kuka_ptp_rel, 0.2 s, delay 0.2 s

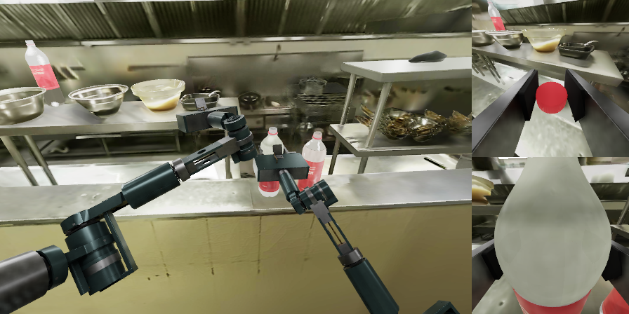R joints -61 93 65 -93 -30 39 35, 779 -126 210, 100 8 -2, 8 -100 0, 72. L joints -152 -114 147 -54 34 94 -76, 780 126 334, 85 45 -27, 46 -89 0, 29. Torso joints 343. Base. Head 0 31. Camera 98 0 592, 86 0 -52, -1 -100 -1

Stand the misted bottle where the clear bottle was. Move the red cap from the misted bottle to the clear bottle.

R: PTP_REL {A1 -1.08, A2 -1.23, A3 0.26, A4 -0.34, A5 0.03, A6 -1.12, A7 0.52}
R: GRIP(61.5)
L: GRIP(18.0)
SET_base({forward 0.2, left 0.1, turn_left -0.06})
